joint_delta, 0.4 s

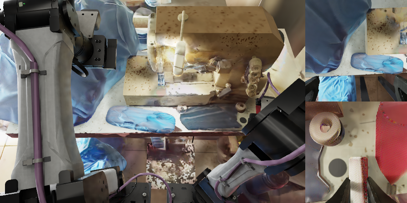R joints -50 100 43 -13 -21 -40, 255 -342 22, 48 0 -88, -11 -99 -6, 17. L joints 12 74 92 -78 5 11, 276 171 329, 50 1 -87, -1 -100 -2, 90. Camera -80 0 714, 52 4 -85, 3 -100 -2

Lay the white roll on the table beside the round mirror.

R500465515461501500489
